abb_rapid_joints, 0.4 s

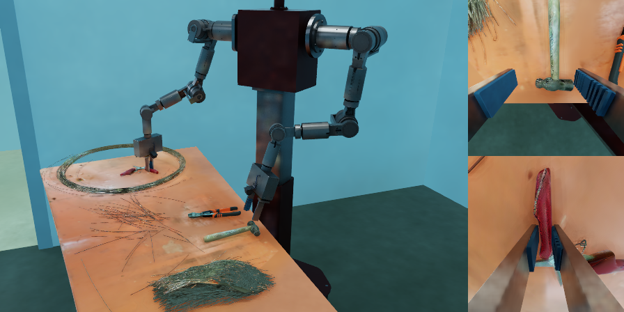R joints 96 -71 123 49 14 -65 54, 70 -663 16, 0 0 -100, 100 -10 0, 16. L joints -87 -97 147 -82 14 69 -24, 306 101 98, 26 -18 -95, -57 -82 1, 73. Torso joints 376. Base. Head -33 57. Camera 1516 881 839, -77 -54 -34, -58 82 0
T_ROB_R: MoveAbsJ [96.0,-71.2,122.7,48.7,13.9,-64.8,54.2], vmax, fine, tool0;
T_ROB_R: g_MoveTo 15.6;
T_ROB_L: MoveAbsJ [-86.8,-97.0,146.5,-81.8,13.7,68.8,-24.2], vmax, fine, tool0;
T_ROB_L: g_MoveTo 73.1;
Set_torso [376.1];
Set_base [0.0,0.0,0.0];
Set_head [-32.6,57.2];

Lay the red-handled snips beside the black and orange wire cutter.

T_ROB_R: MoveAbsJ [94.5,-71.3,122.7,53.9,14.0,-68.3,54.9], vmax, fine, tool0;
T_ROB_R: g_MoveTo 0.0;
T_ROB_L: g_MoveTo 74.0;
